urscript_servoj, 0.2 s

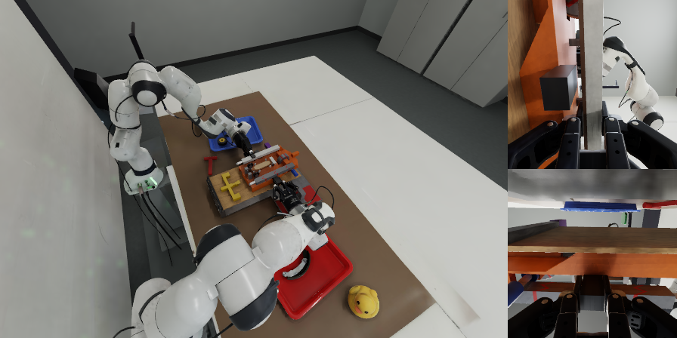R joints -9 35 19 -108 89 102 35, 588 -64 123, -2 100 1, -100 -2 -2, 25. L joints -21 19 11 -125 -100 92 56, 535 97 152, 4 -100 0, -2 0 100, 21. Camera 245 -528 951, 26 55 -79, 90 -43 0
servoj([-0.1596, 0.6190, 0.3286, -1.8860, 1.5524, 1.7755, 0.6136]) # right
rq_move(181) # right
servoj([-0.3705, 0.3398, 0.1951, -2.1747, -1.7424, 1.5996, 0.9712]) # left
rq_move(194) # left

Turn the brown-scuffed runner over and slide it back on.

servoj([-0.1525, 0.6158, 0.3272, -1.8928, 1.5501, 1.7907, 0.6378]) # right
rq_move(255) # right
servoj([-0.3713, 0.3485, 0.1942, -2.1589, -1.7503, 1.6082, 0.9522]) # left
rq_move(254) # left
